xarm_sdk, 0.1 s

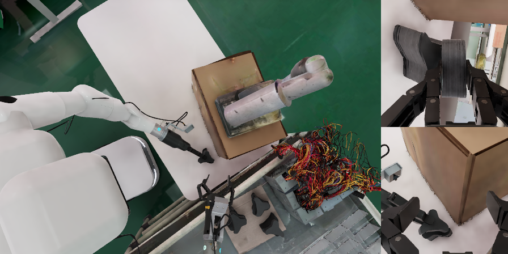R 445 -191 289, 48 72 -51, 82 -57 -2, 78. L 427 -112 74, 55 -74 -37, 23 -29 93, 26. Camera 390 -27 1220, 3 7 -100, 92 -40 0
right.set_servo_cartesian([445.4, -191.5, 288.7, -178.0, -59.4, 53.8])
right.set_gripper_position(684)
left.set_servo_cartesian([427.4, -112.0, 73.5, 111.8, 0.6, 36.9])
left.set_gripper_position(228)

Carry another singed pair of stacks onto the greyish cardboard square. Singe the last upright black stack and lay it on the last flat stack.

right.set_servo_cartesian([445.4, -191.5, 288.7, -178.0, -59.4, 53.9])
right.set_gripper_position(687)
left.set_servo_cartesian([427.7, -114.5, 74.0, 112.1, 0.1, 36.4])
left.set_gripper_position(343)
